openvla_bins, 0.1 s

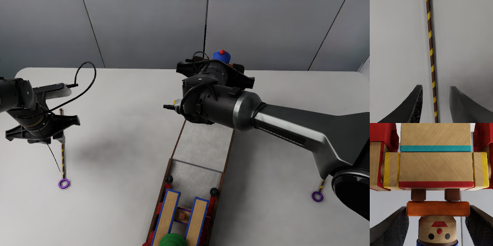R 81 -130 633, 25 -41 88, -96 -24 16, 59. L -344 41 714, -5 43 90, 96 -24 17, 26. Camera 665, 0 -58 -81

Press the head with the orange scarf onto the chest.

127 127 125 128 126 127 124 128 128 128 128 128 128 72
